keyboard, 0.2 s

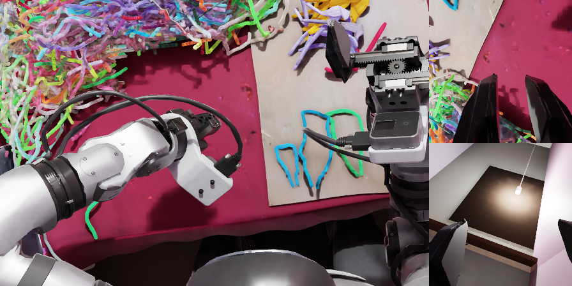R 77 535 148, -30 -89 34, 95 -32 -1, 78. L -112 849 100, 33 92 23, -74 40 -54, 23. Camera 940, -12 99 9, 99 12 0

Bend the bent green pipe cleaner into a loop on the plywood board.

R> z2 L> a25 f3 s9 k1 e7 j4
